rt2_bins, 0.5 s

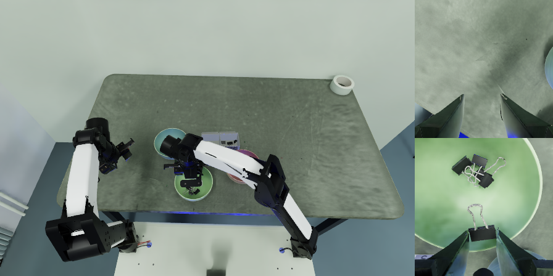R 249 106 94, 17 4 -99, -9 100 2, 25. L 238 345 163, 24 0 -97, 65 -74 16, 35. Camera -162 34 922, 56 0 -83, 2 -100 1

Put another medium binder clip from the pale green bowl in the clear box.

0 128 128 130 128 129 127 255 128 128 128 128 128 128 156
